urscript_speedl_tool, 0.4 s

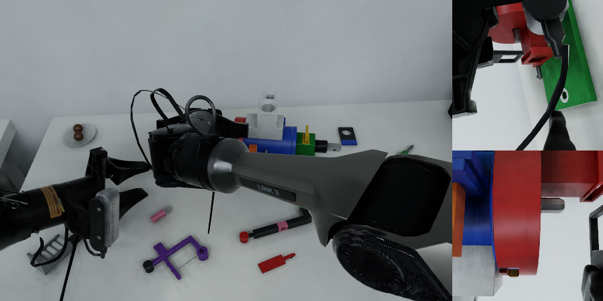R -50 432 495, 13 50 86, -99 0 15, 4. L -165 469 392, 71 36 60, -20 93 -32, 43. Camera 547, -4 72 69, 100 5 0

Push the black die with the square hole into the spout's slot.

speedl(in_tool([0.013, 0.000, 0.015, 0.01, 0.02, -0.02]), a=5) # right
rq_move(255) # right
speedl(in_tool([0.000, 0.000, 0.000, 0.00, 0.00, 0.00]), a=5) # left
rq_move(143) # left
